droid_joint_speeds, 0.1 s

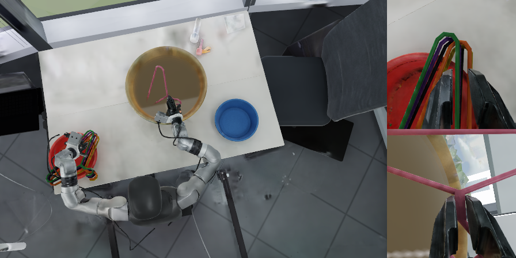R joints -66 -57 48 -17 10 53 -3, 441 -139 228, 98 11 -15, 18 -33 93, 11. L joints -49 81 -16 9 -35 66 -57, 329 285 159, 48 -29 -83, -50 -87 1, 16. Camera 25 -171 1478, 20 -4 -98, -20 -98 0

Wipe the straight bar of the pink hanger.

[0.73, 0.86, -1.63, 0.08, 1.14, 0.06, -0.51, 1.00, 0.00, 0.00, 0.00, 0.00, 0.00, 0.00, 0.00, 0.80]
